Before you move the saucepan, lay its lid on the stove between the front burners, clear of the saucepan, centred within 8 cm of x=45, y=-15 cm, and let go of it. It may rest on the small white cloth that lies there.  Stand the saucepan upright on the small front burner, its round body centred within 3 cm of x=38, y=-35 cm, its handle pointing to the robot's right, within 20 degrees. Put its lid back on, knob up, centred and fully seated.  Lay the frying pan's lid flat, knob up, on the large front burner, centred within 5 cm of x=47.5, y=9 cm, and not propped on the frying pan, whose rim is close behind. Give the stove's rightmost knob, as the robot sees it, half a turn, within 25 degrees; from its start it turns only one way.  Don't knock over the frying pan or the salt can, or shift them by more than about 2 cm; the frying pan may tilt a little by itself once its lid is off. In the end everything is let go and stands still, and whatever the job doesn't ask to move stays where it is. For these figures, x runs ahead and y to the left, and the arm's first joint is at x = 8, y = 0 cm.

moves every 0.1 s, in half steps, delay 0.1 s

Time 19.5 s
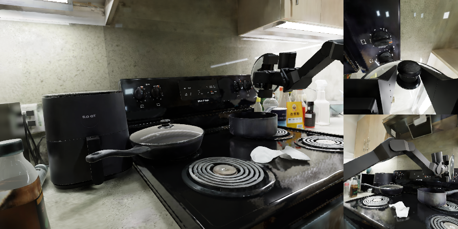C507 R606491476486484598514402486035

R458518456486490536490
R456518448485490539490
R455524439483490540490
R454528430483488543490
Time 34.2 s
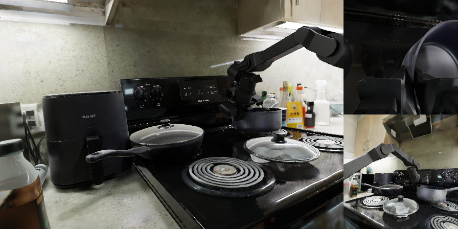C507 R569536442493586550589483543006

hold
hold
hold
R503500498
R516496494
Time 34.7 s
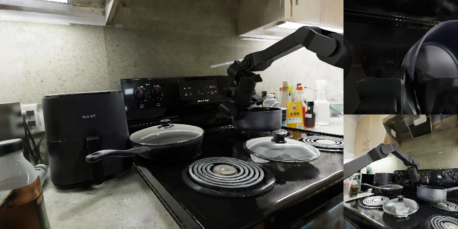C507 R569536442493586550589483542006

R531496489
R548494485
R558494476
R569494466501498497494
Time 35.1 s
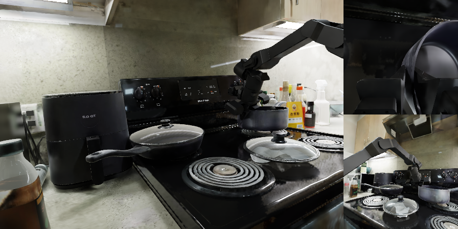C507 R577534439493586551589483542005

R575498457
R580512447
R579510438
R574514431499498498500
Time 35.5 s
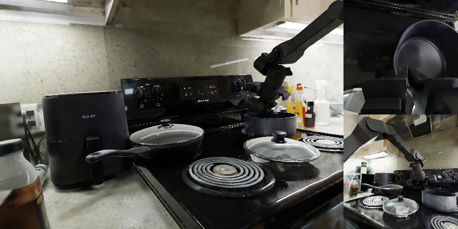C507 R593532430494585552589481542000

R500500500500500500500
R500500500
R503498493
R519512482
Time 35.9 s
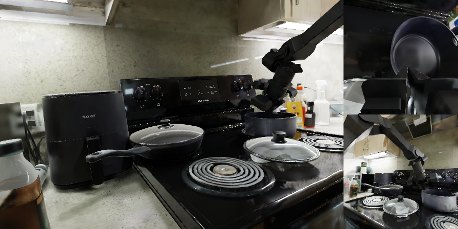C507 R597531427493585553589480542000

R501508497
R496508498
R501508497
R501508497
